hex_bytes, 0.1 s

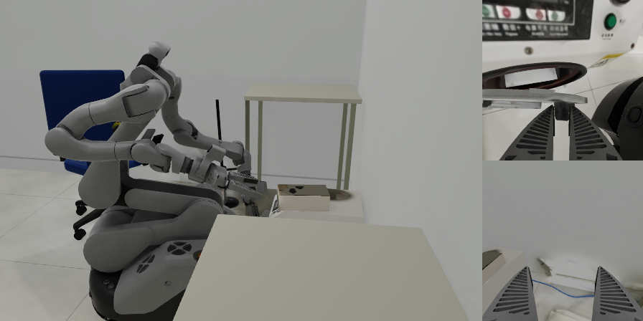R 54 590 1334, 93 36 5, 6 -1 -100, 119. L 75 1025 1884, 21 90 -39, -41 -29 -87, 27. Base. Camera 1238, 0 34 94, 100 0 0

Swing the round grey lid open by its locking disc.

80080080080080080002B77D7EF7C97EB7A38D9D0E800800800
